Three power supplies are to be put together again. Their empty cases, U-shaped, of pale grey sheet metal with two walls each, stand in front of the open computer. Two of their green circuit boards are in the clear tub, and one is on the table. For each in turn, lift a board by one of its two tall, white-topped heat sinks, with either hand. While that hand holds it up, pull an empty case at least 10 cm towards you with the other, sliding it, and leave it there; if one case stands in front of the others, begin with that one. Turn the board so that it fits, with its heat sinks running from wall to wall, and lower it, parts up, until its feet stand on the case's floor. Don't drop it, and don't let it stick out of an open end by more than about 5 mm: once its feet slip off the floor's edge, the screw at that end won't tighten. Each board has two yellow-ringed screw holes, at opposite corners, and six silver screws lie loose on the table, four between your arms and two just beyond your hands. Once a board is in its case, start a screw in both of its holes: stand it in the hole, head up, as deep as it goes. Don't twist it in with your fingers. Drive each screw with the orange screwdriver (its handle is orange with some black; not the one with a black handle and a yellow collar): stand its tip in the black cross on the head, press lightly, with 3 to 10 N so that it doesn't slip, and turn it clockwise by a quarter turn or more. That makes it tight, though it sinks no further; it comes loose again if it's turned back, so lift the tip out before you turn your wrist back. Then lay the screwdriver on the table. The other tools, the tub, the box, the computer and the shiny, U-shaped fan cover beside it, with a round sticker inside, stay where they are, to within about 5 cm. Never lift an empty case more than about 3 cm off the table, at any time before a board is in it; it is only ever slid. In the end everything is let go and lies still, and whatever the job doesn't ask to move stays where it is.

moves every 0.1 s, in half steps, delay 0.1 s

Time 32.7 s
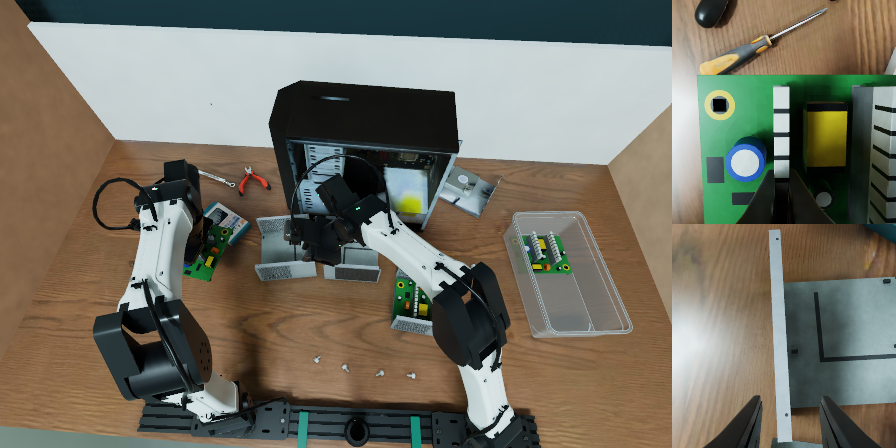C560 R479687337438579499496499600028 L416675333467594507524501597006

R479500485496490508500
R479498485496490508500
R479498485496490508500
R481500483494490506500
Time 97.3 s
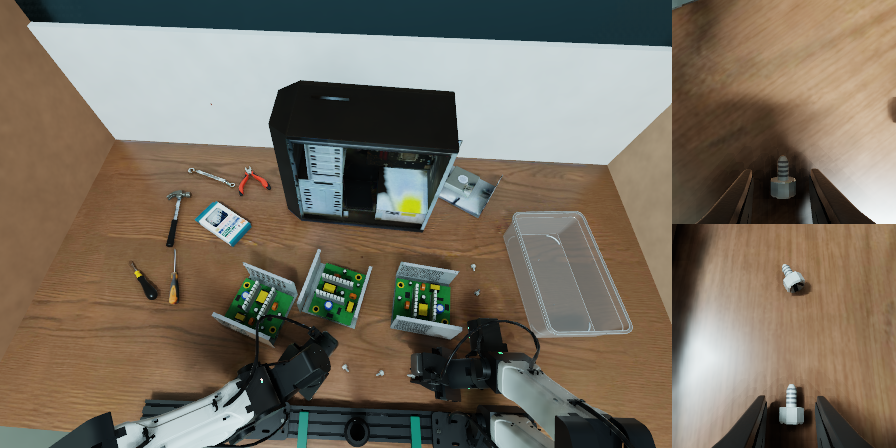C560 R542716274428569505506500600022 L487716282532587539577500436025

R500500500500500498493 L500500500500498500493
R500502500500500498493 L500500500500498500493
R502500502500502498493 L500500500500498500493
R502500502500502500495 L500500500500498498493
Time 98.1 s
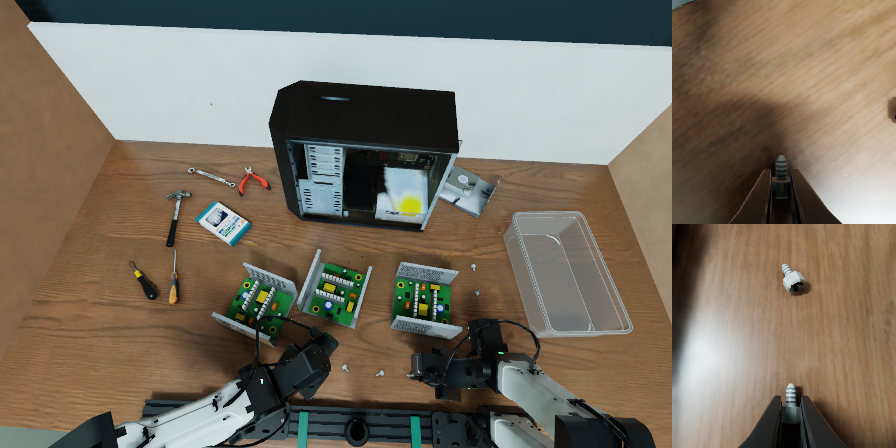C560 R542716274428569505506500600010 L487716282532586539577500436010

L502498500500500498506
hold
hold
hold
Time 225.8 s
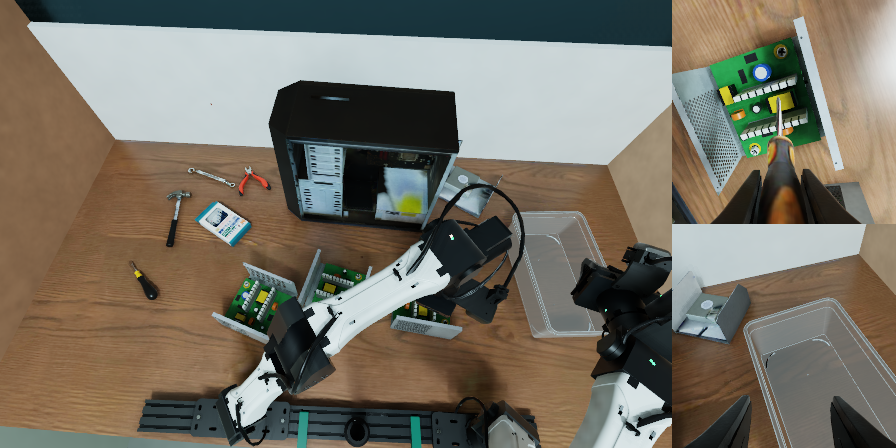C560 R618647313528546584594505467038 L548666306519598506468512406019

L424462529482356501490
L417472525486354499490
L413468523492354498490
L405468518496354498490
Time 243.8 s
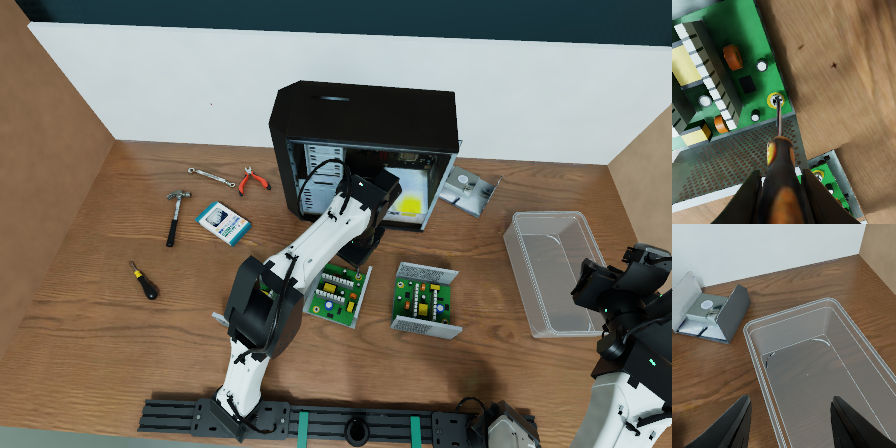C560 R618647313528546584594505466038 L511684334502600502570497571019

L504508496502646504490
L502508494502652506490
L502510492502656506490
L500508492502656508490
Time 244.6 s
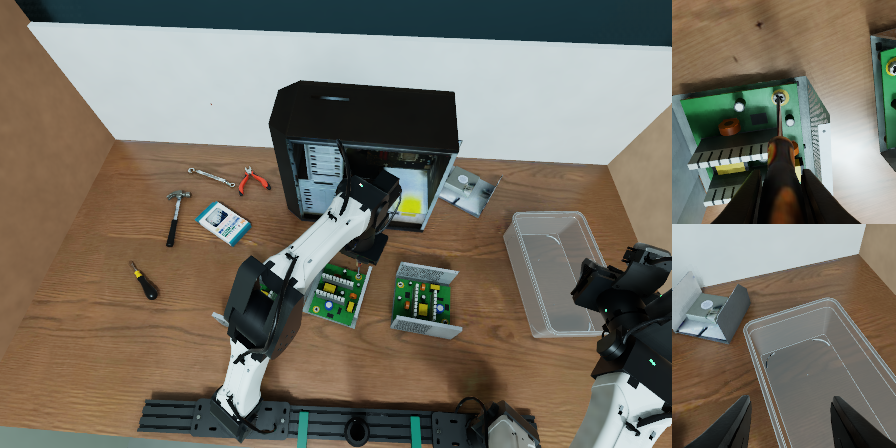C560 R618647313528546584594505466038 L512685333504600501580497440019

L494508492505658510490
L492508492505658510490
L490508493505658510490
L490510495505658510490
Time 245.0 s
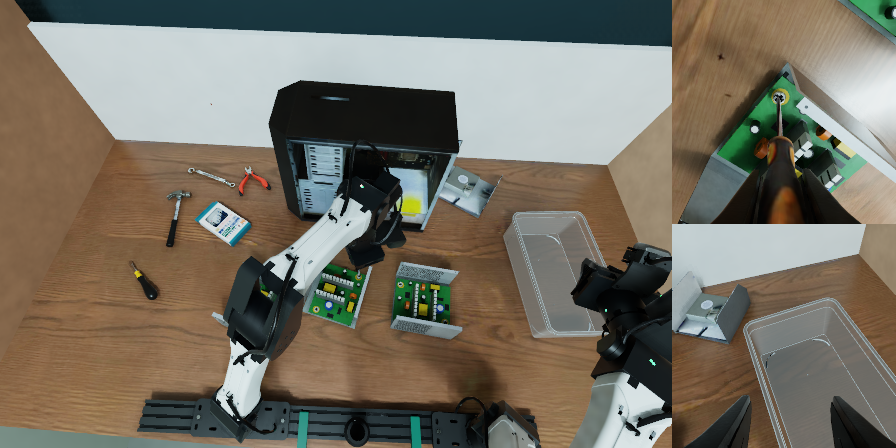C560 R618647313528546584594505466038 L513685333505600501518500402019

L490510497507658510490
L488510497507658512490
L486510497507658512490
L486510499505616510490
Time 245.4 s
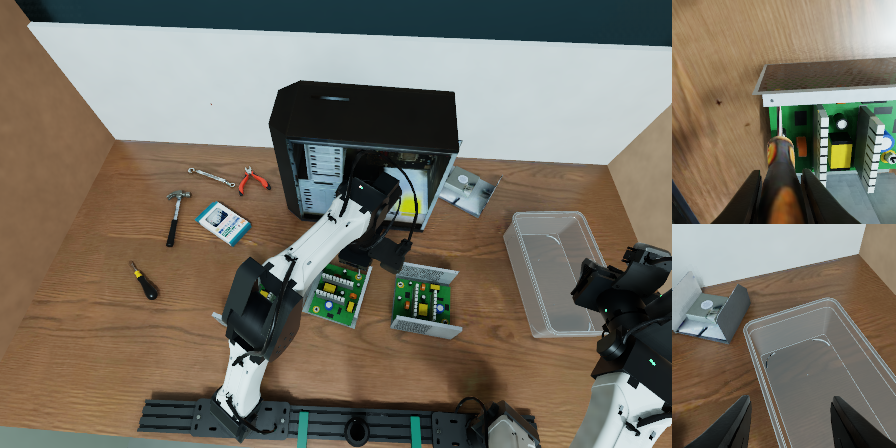C560 R618647313528546584594505466038 L512685332506600501447504415019

L486508501503572510490
L488510501500538508490
L488508503500520508490
L500500500500500500490
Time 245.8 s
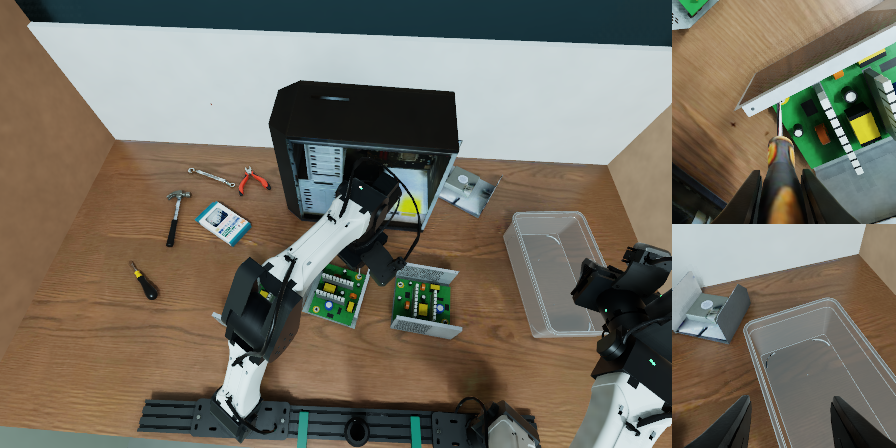C560 R618647313528546584594505466038 L512685332505600501425505434019

L500500500500500500490
hold
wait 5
L504482506504520500490
L507462512508542498490
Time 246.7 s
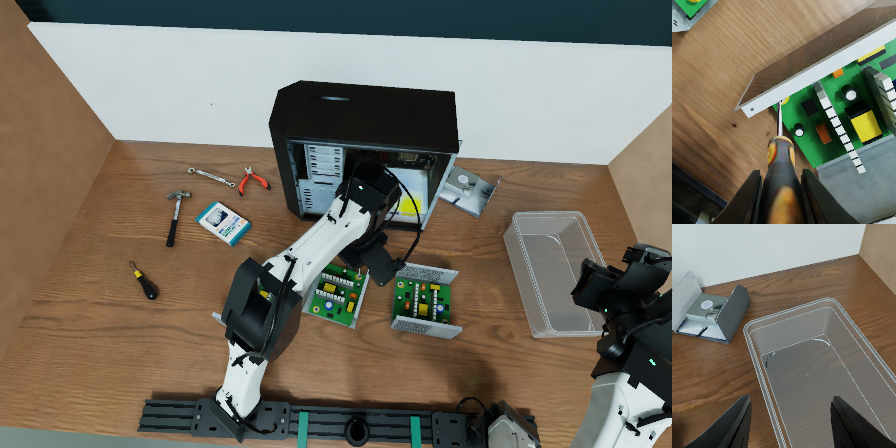C560 R618647313528546584594505466038 L512685332505600501424505435019

L507452512510536497490
L513446515510522493490
L503424512512486491490
L494400508513458489490
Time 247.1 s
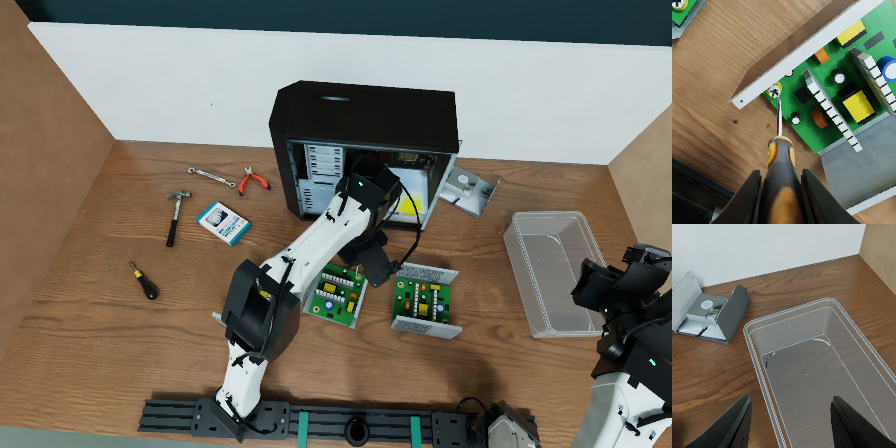C560 R618647313528546584594505466038 L511680331503600501417503444019

L474412494510418491490
L459424482506388494490
L448426475506368492490
L446434469504358492490
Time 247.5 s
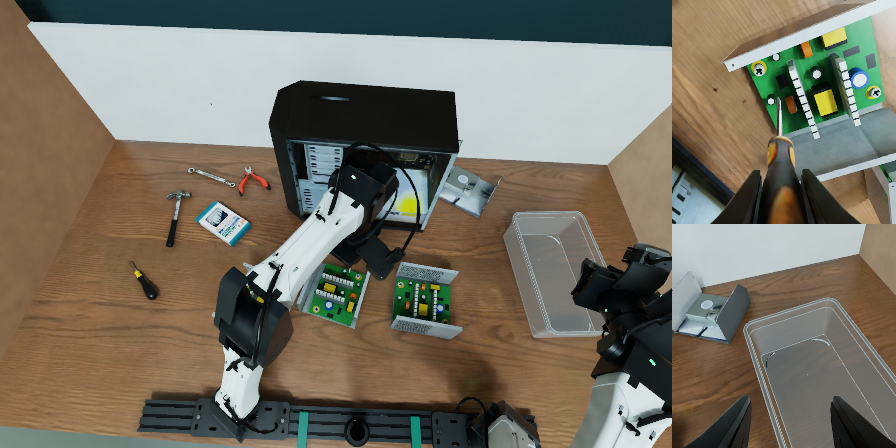C560 R618647313528546584594505466038 L504672328499600502450501414019

L448438467505356490490
L448438463507354490490
L445440457507354490490
L445442455507354490490
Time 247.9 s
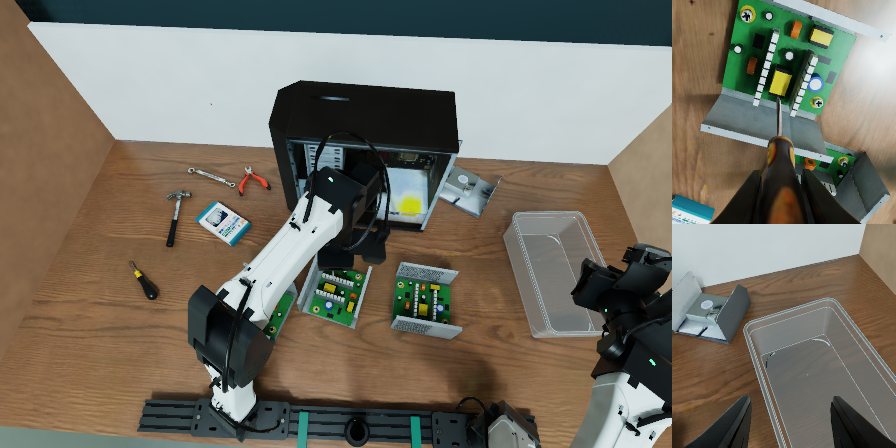C560 R618647313528546584594505466038 L495665321497600502517502402019

L445446451509356487490
L443450449511356487490
L443458447513356487490
L443464451513354487490
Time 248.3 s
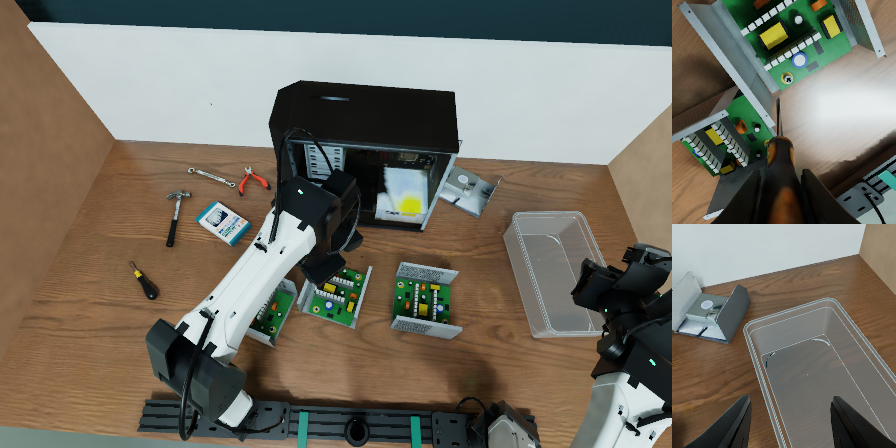C560 R618647313528546584594505466038 L486660312498600504577504436019

L443478457509354487490
L444488463507352488490
L446500467506352492490
L448504471504354494490
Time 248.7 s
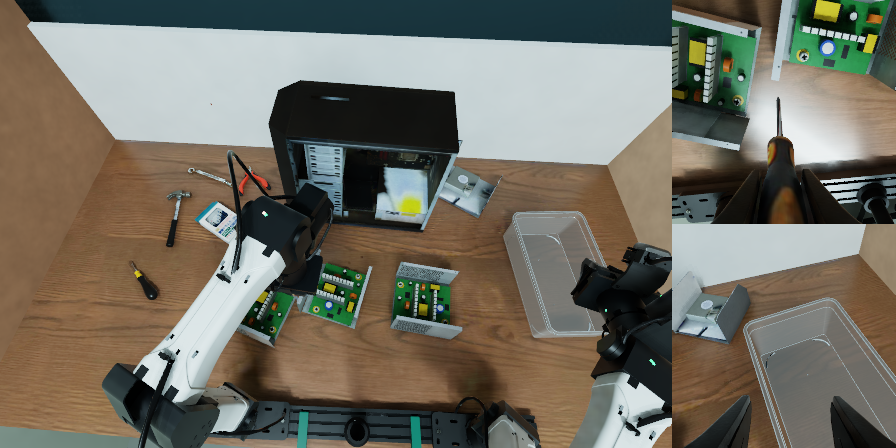C560 R618647313528546584594505466038 L476660305497600504600503502019

L451512483506354494490
L453518489510354493490
L453526491510356495490
L455530493508360498490
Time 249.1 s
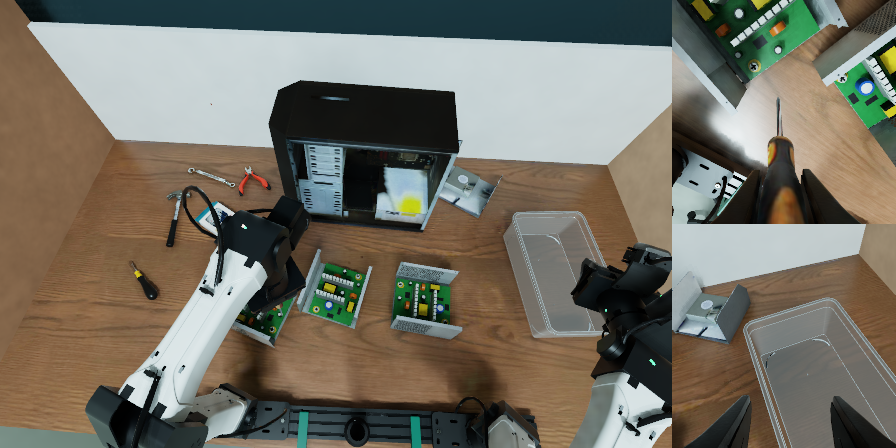C560 R618647313528546584594505466038 L468666301495600500574504568019

L460530494506376498490
L464528494506390498490
L474530496506420494490
L484532499505444490490
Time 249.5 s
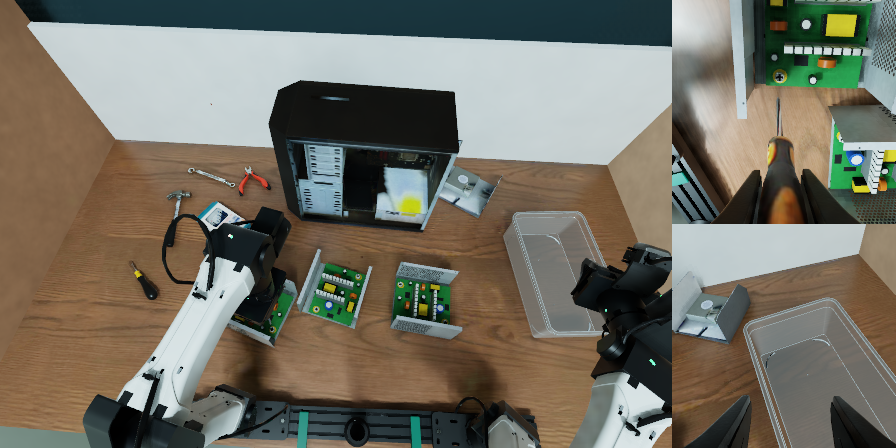C560 R618647313528546584594505466038 L461673299494600496525505597019

L490528501505466488490
L494522502505480488490
L498506504506488492490
L504494506506494494490
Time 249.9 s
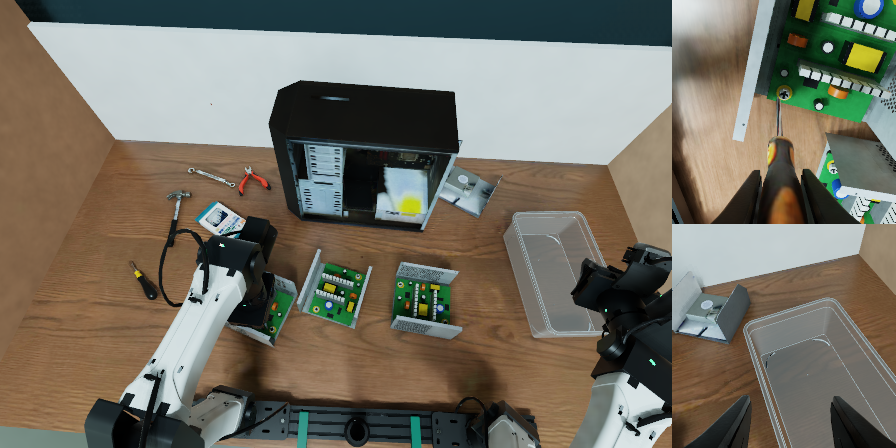C560 R618647313528546584594505466038 L458680299497600495511505599019

L506488508506496494490
L506488508508498494490
L506488508508498494490
L506488508506498494490
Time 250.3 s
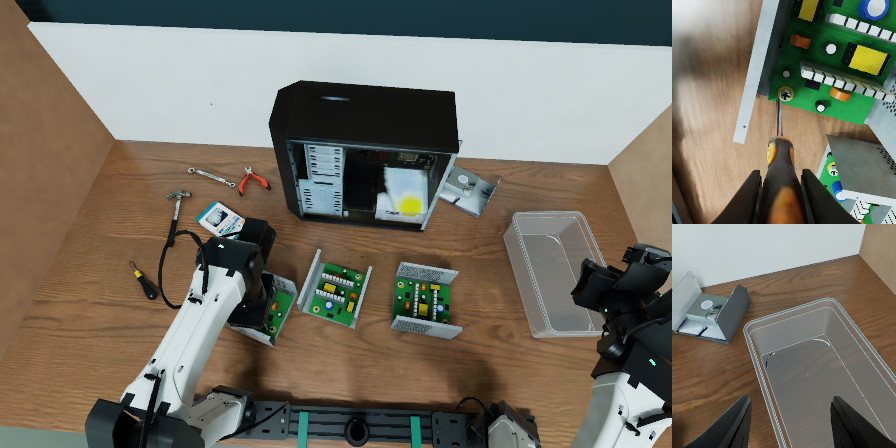C560 R618647313528546584594505466038 L458680299498600495511505599019

L504488506506498496490
L502490506
L502490506
L502492506
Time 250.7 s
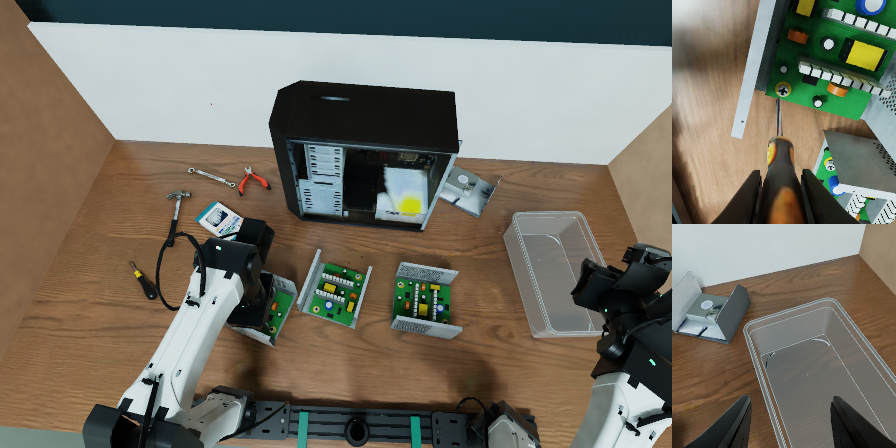C560 R618647313528546584594505466038 L459679299500600497510503599019

L502494506
L500494506
L500494506
L500496504
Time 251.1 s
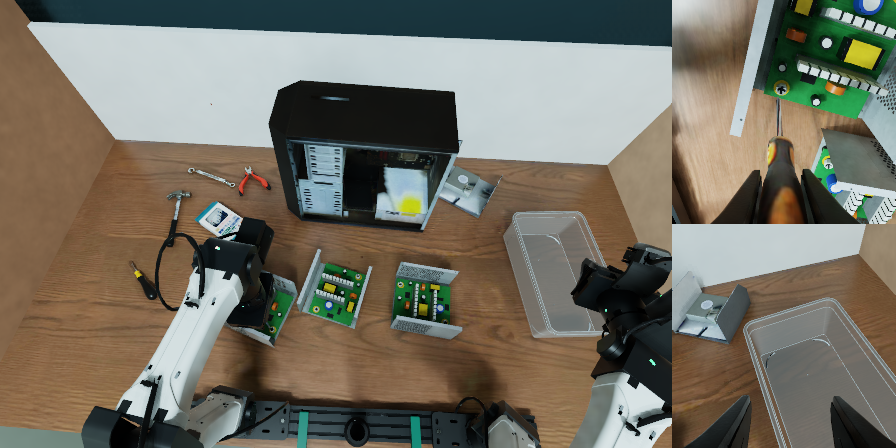C560 R618647313528546584594505466038 L459678299500600497510503599019

hold
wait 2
L498506502
L496514504500498500490
L496520500
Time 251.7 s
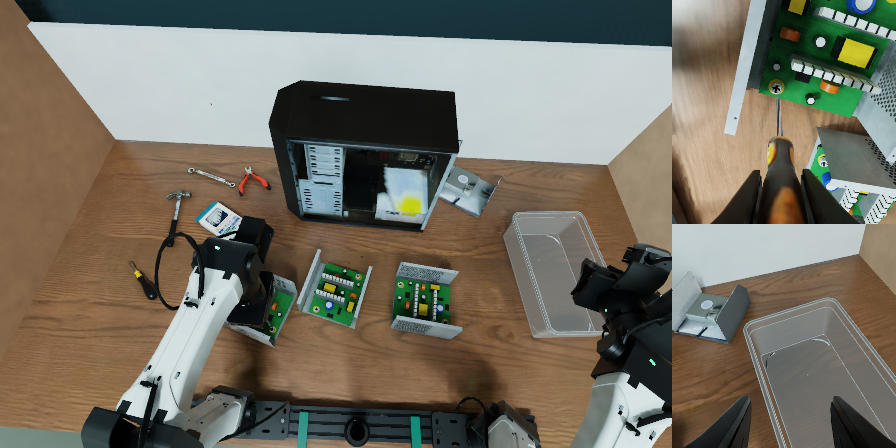C560 R618647313528546584594505466038 L459678301500600500509500600019

L494526494
L495528486492498500490
L495532482490500501490
L497528482490500501490
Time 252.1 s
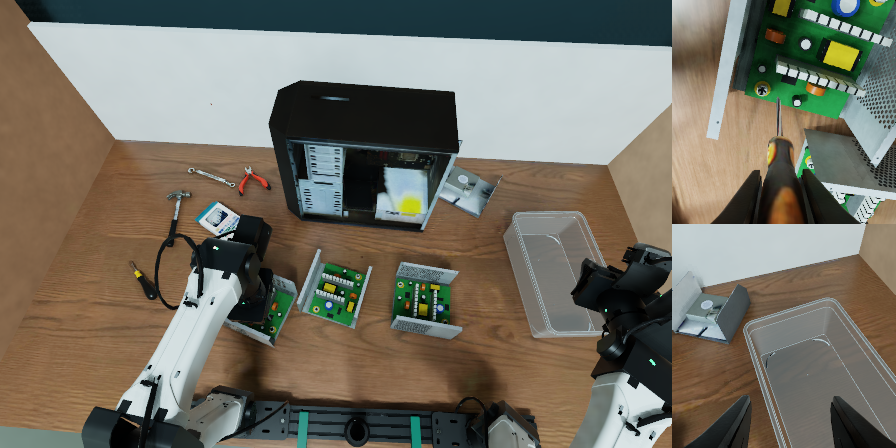C560 R618647313528546584594505466038 L459679302501600502508498600019

L497524482490500501490
L497522482490500501490
L497522482492500500490
L497522482490500501490
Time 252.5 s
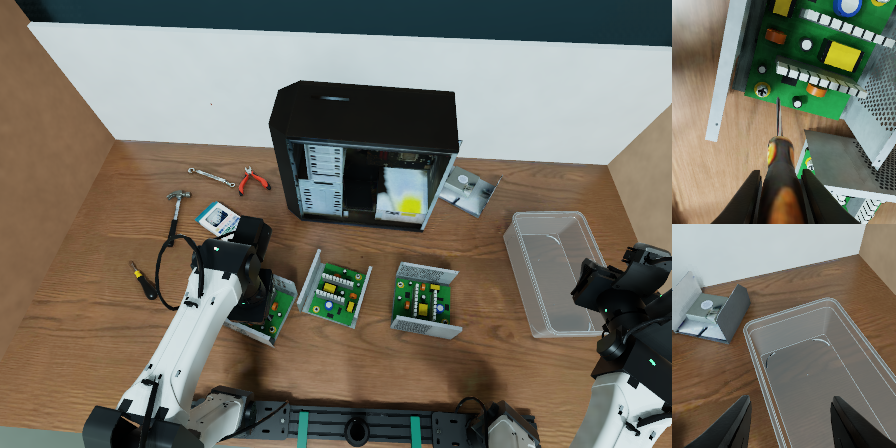C560 R618647313528546584594505466038 L459680303501600502508498600019

L497520480490500501490
L499514486494500500490
L499510490
L500506494
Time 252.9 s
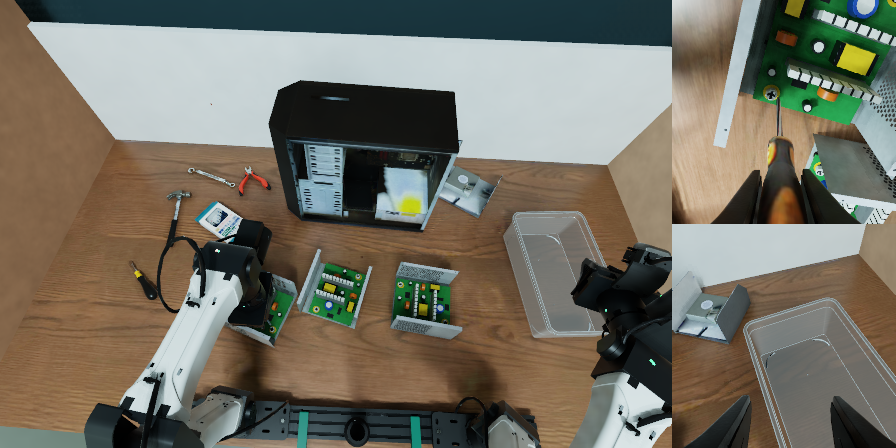C560 R618647313528546584594505466038 L459682300501600499508501600019

hold
hold
hold
L500504498
L502510496
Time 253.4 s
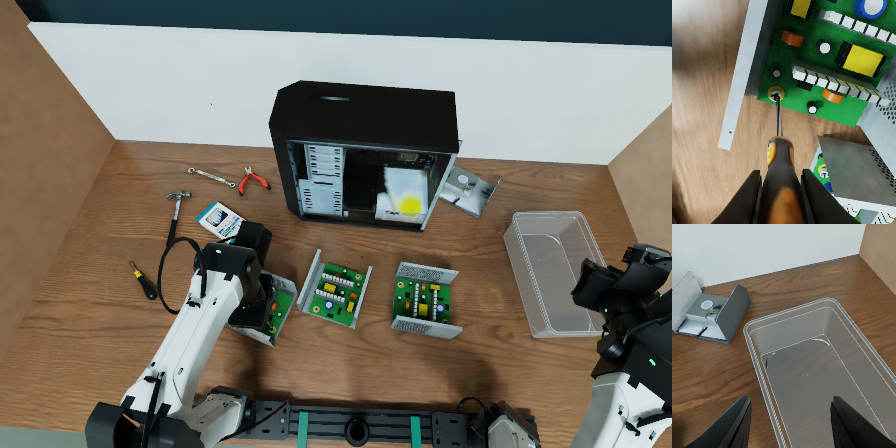C560 R618647313528546584594505466038 L458683300501600498508502600019

L502512496
L502512498
L502506498
hold
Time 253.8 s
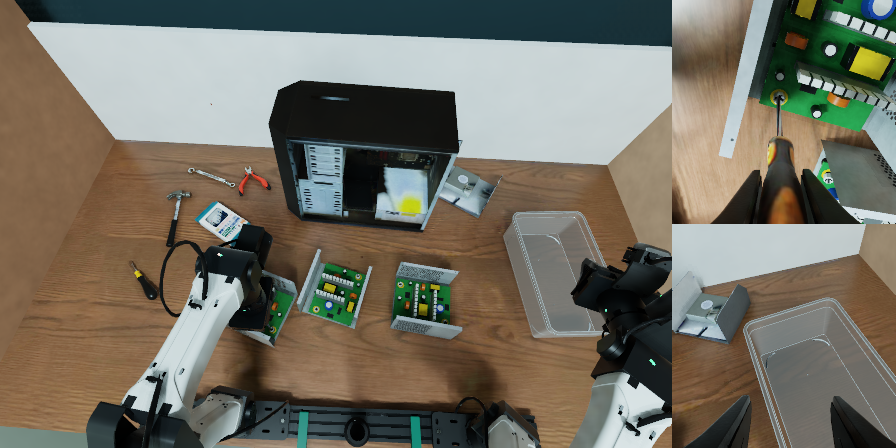C560 R618647313528546584594505466038 L458685299501600498508502600019

hold
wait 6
L500502500
L502508498
L502514496
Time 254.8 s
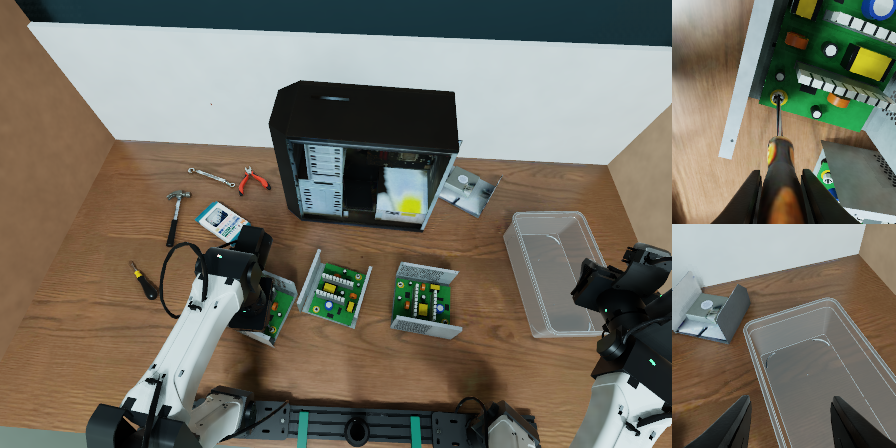C560 R618647313528546584594505466038 L458685299501600499507501600019

L502516494
L500516496496518500490
L500516496494534500490
L500516496494574502490
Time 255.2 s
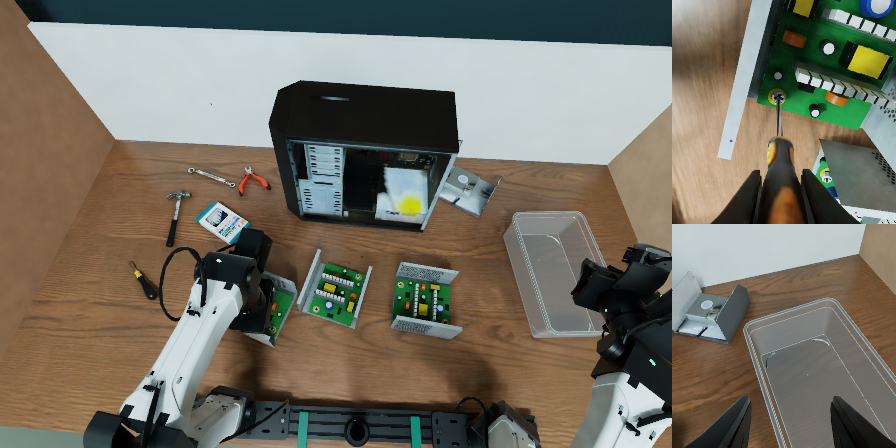C560 R618647313528546584594505466038 L459685299502600501512499599019

L502516496494608502490
L502516496496634502490
L502516496496646502490
L502516494494652504490
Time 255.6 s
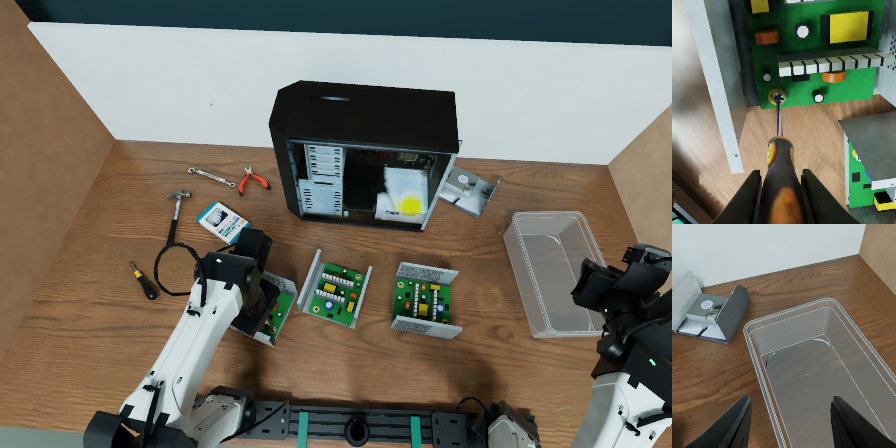C560 R618647313528546584594505466038 L459685299502600501561498579019

L502516492494656504490
L502516492494658504490
L500516492494658504490
L499516490494658506490
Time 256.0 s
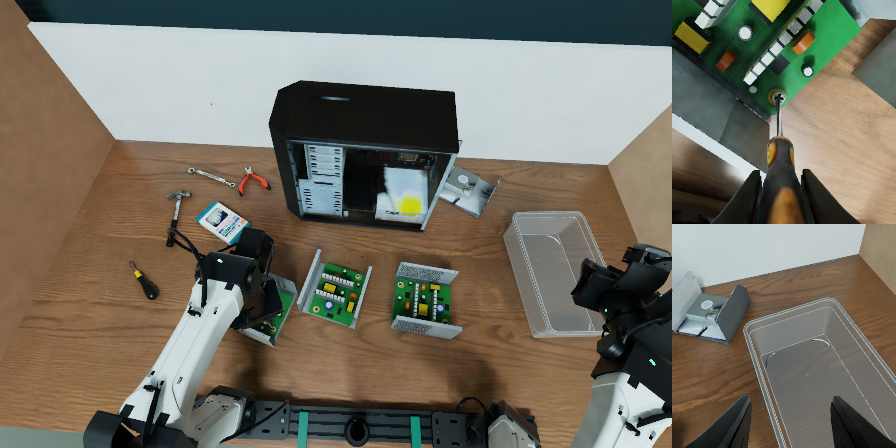C560 R618647313528546584594505466038 L460685299503600501598497518019

L497516490494658506490
L495516490496658506490
L495516488496658506490
L495516488496658506490
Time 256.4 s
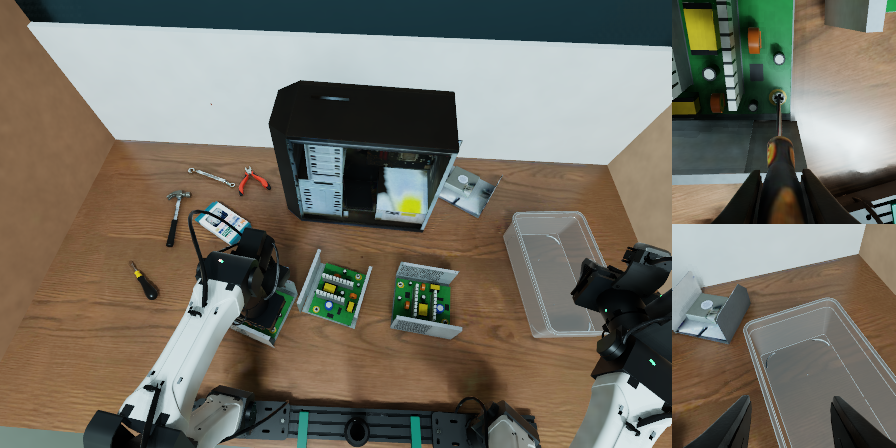C560 R618647313528546584594505466038 L460685299503600501585498447019

L493516488494658506490
L491516488494658508490
L491516488496658508490
L491516490496658508490
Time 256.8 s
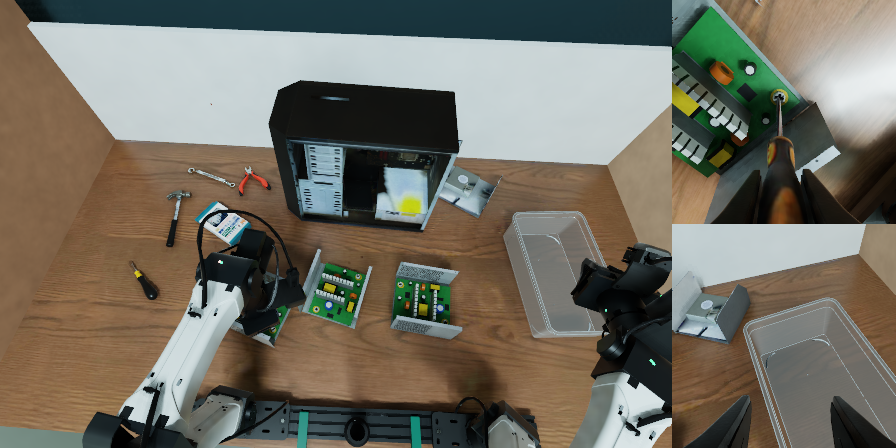C560 R618647313528546584594505466038 L460685299503600501527500404019

L489514491496658508490
L489514491494616508490
L490514493494574506490
L490514493494540506490
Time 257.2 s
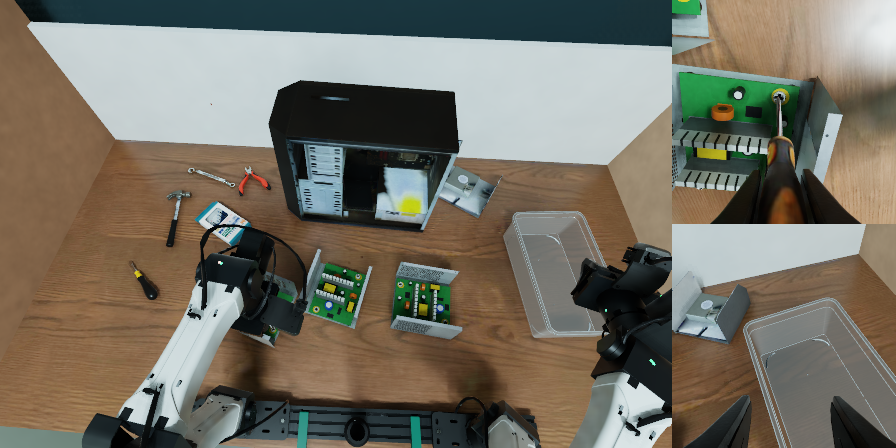C560 R618647313528546584594505466038 L460685298503600501468502405019

L492514494494522506490
L500500500500500500490
L500500500500500500490
hold
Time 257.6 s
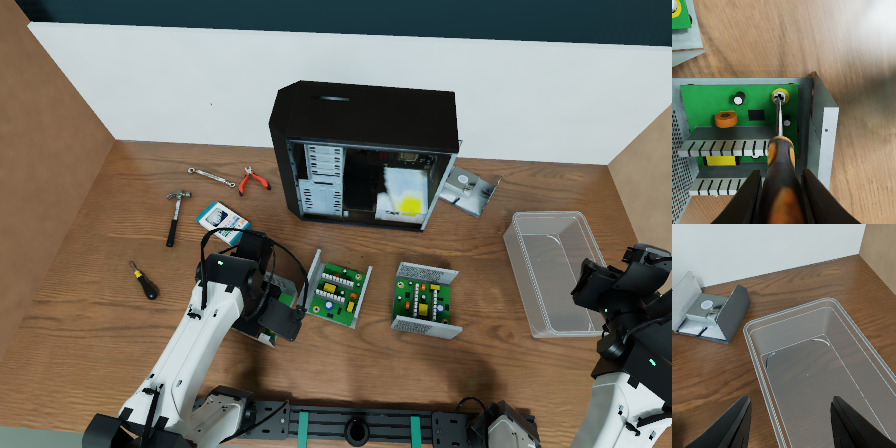C560 R618647313528546584594505466038 L460685298503600501462502407019

hold
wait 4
L500482508504522502490
L501464516508542502490
L501452518510538499490
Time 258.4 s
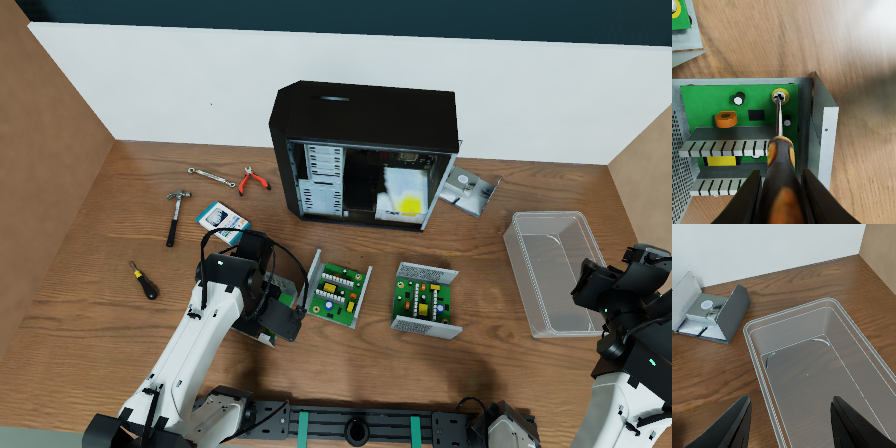C560 R618647313528546584594505466038 L460684298502600501457502410019

L503446518510524497490
L497444518506490500490
L493440520504464502490
L486436535504424502490
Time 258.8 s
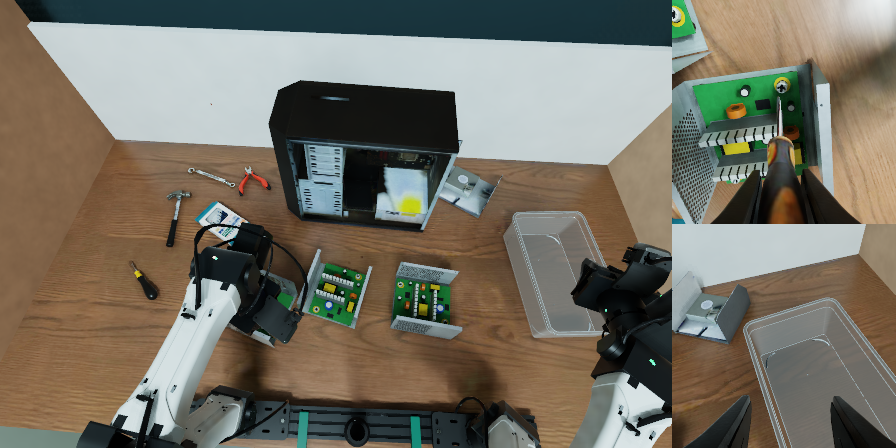C560 R618647313528546584594505466038 L460677299502600503453503412019

L481438543502392502490
L475442550502370500490
L475446552504360498490
L471458552504356498490
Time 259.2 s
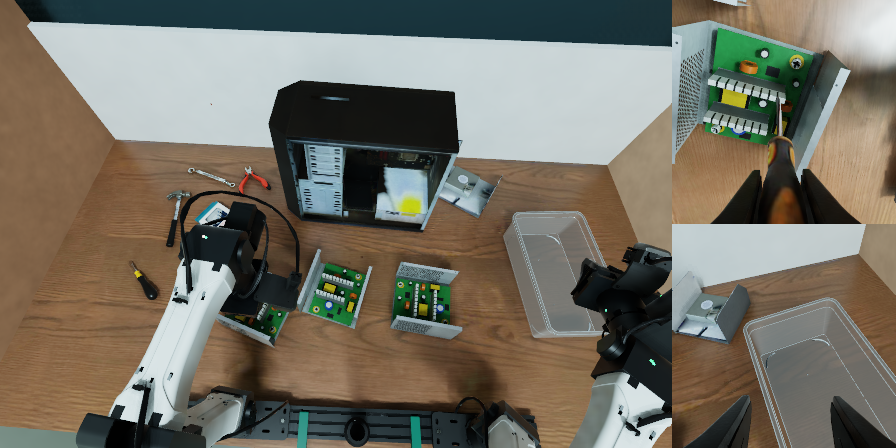C560 R618647313528546584594505466038 L456668305498600503506503400019

L469468552504354498490
L463480554506354498490
L457488557508354498490
L455494555508354498490
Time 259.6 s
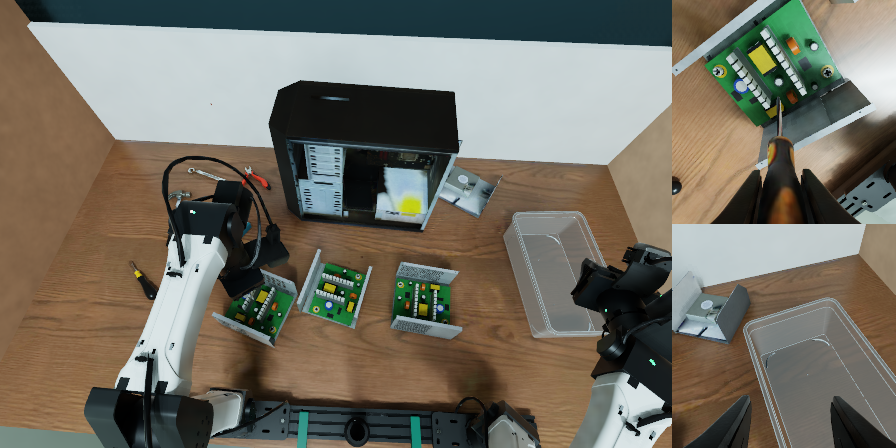C560 R618647313528546584594505466038 L451666312497600502570504429019

L455500553508352498490
L461500554510352497490
L465500554510352497490
L471498554510354497490
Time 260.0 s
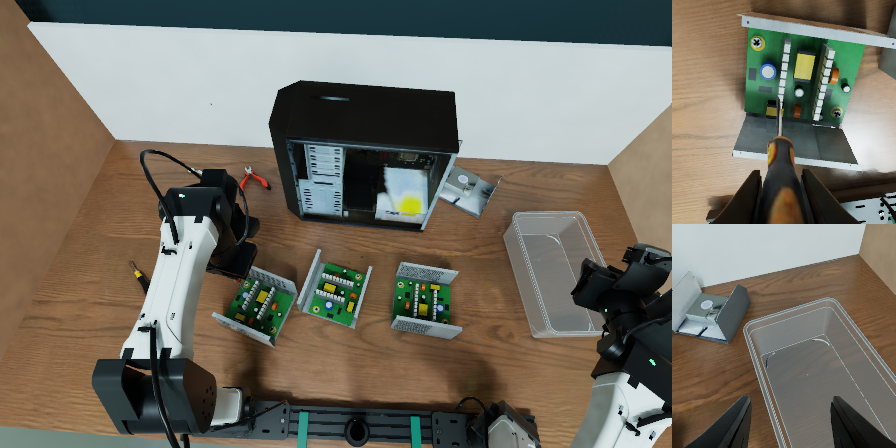C560 R618647313528546584594505466038 L445668318495600500600504492019

L475498554510354497490
L479496551512358499490
L481494549512362499490
L485500543510378499490
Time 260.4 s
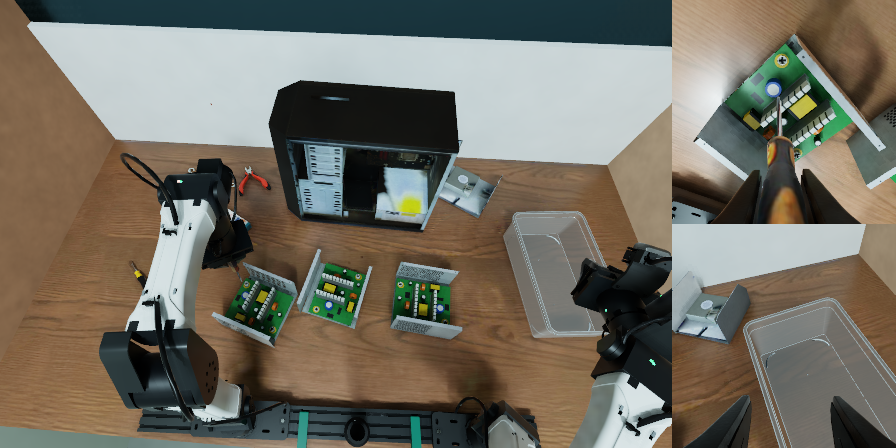C560 R618647313528546584594505466038 L443669325495600500582504557019

L484506539508394500490
L488530527502424496490
L487546517498450492490
L486550505495470490490
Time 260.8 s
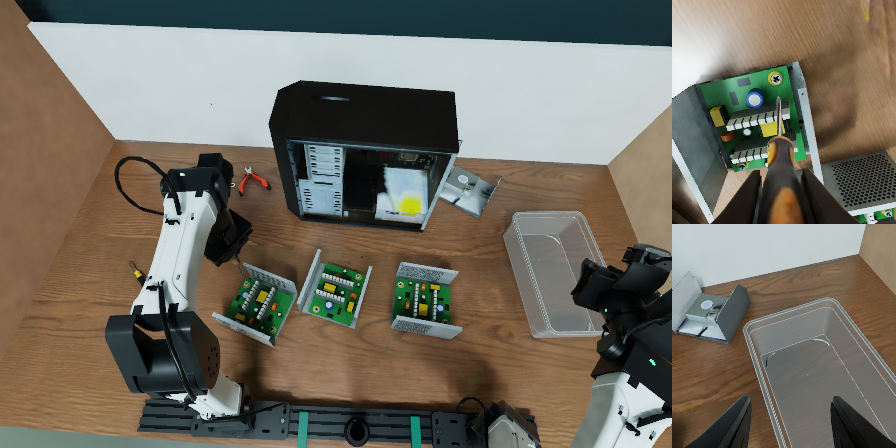C560 R618647313528546584594505466038 L442672329496600501552501585019

L488550495491482490490
L492532496494490492490
L496518498496494494490
L498512502498496494490
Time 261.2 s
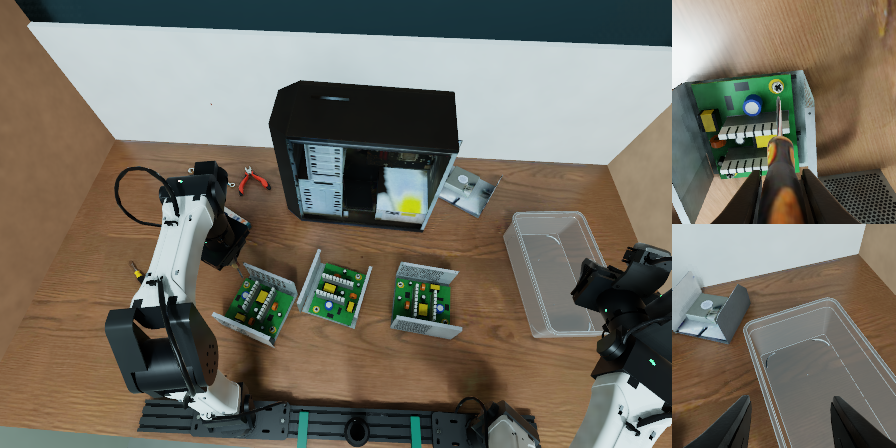C560 R618647313528546584594505466038 L440677328498600499547502588019

L498512502498496496490
L496510500496496496490
L496508500496496496490
L498508500
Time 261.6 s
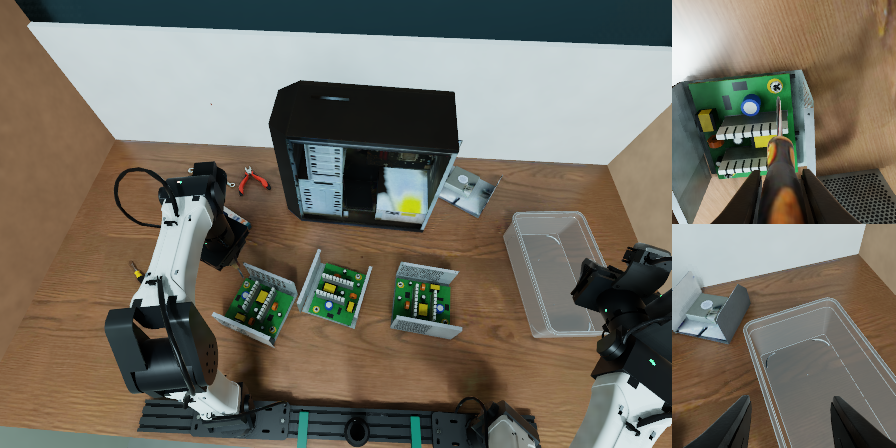C560 R618647313528546584594505466038 L440677329500600499546501589019

L500504502
hold
hold
hold
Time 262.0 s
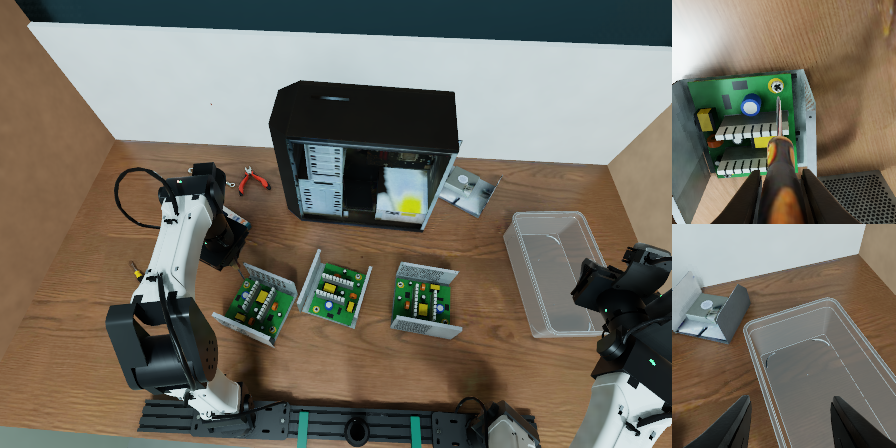C560 R618647313528546584594505466038 L440679329501600497545502589019

L498498502
L498498504
hold
hold
L500496502
L500496502
L500496502
L500496502
L500496502
L500496502
L500496502
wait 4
L498506500
L496514500
L494518496
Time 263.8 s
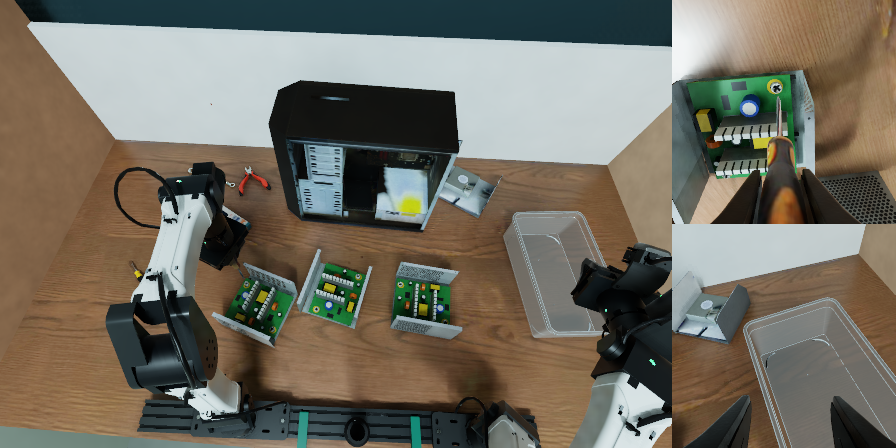C560 R618647313528546584594505466038 L440678330501600499545501589019

L494524492498498500490
L497528486
L499530482492500498490
L501524482492500498490
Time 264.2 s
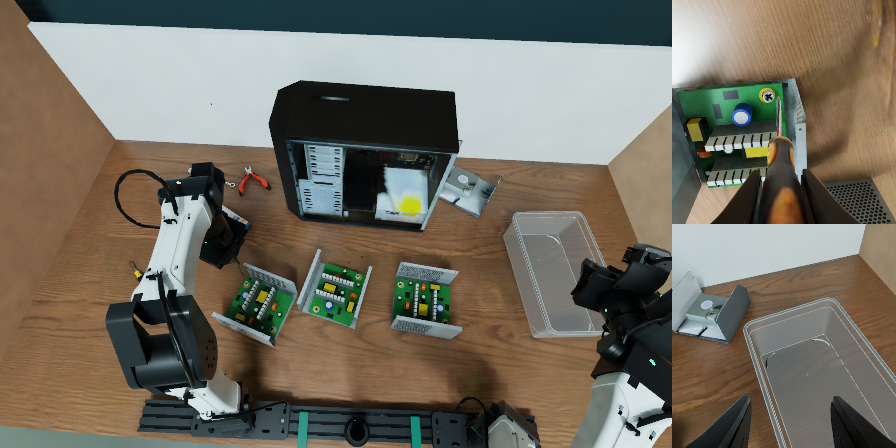C560 R618647313528546584594505466038 L439680331500600500545499589019

L501520484494500500490
L499518484494500500490
L501518484494500498490
L501516484494500498490
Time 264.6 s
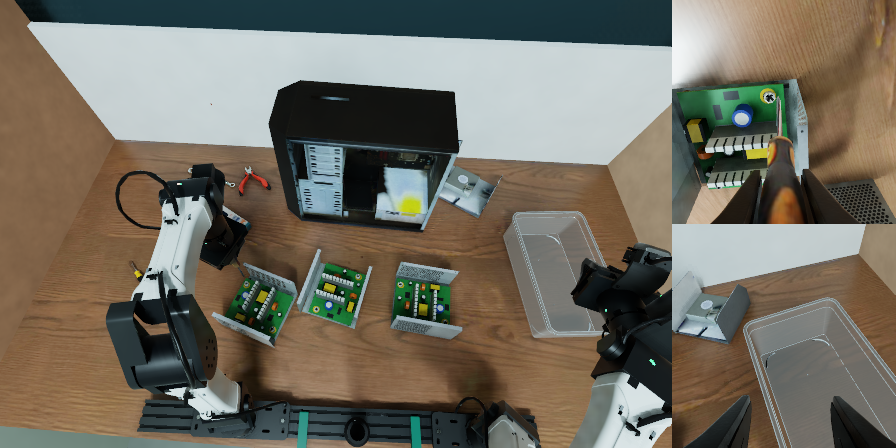C560 R618647313528546584594505466038 L439680331500600500545499589019

L501516484494500500490
L499512488
L500506492
hold
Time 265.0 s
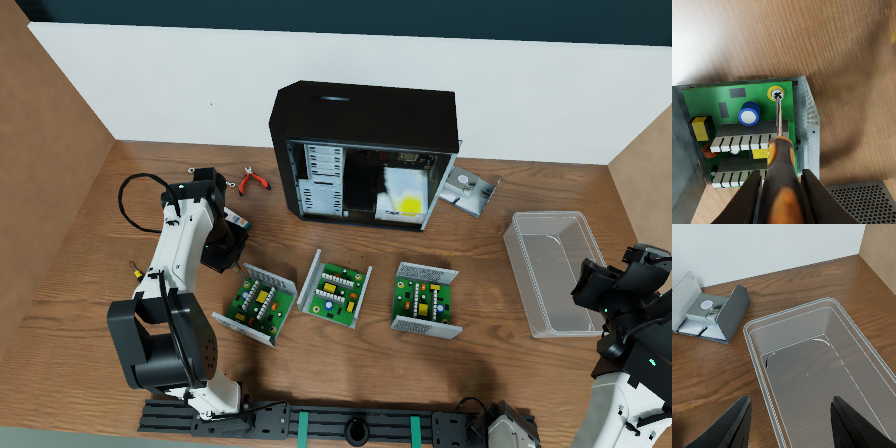C560 R618647313528546584594505466038 L440682329501600498545502589019

hold
hold
L498496500
L498496500
L498496500
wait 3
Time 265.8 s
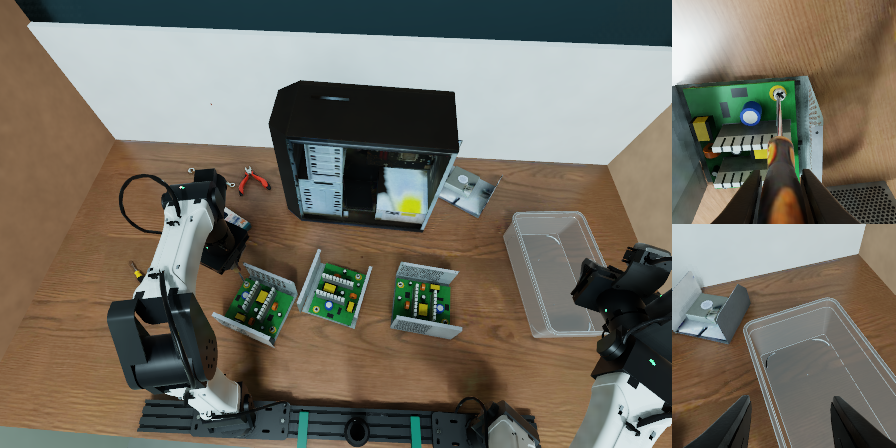C560 R618647313528546584594505466038 L439683328501600498545502589019

hold
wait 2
L500506500
L502510500500500498490
L502514500
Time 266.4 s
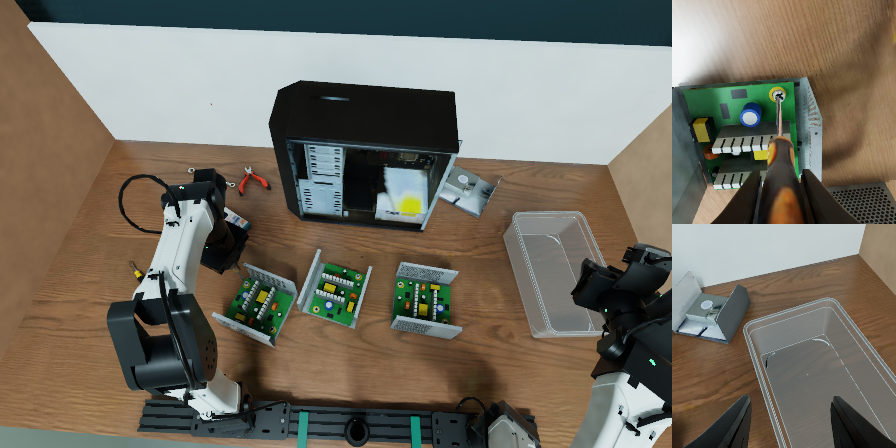C560 R618647313528546584594505466038 L439683329500600498545502589019

L504514498
L504510498
L504506498
L504504500
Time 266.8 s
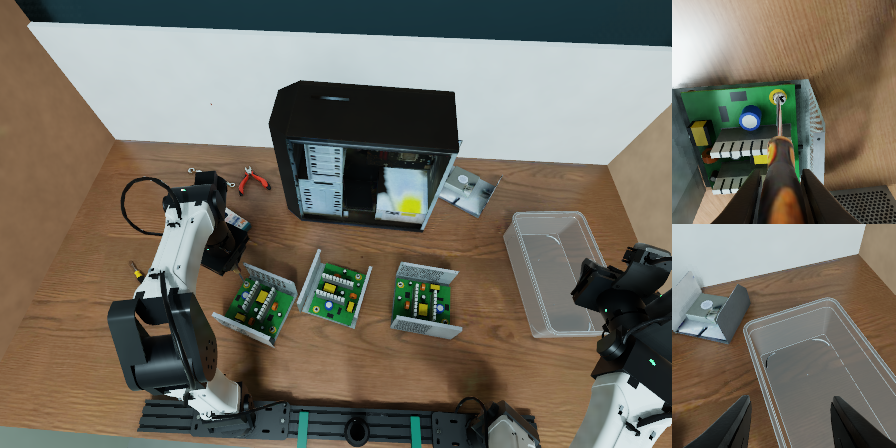C560 R618647313528546584594505466038 L439684328500600498545502589019

L504504500
L502504500
L504502500
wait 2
L502506500
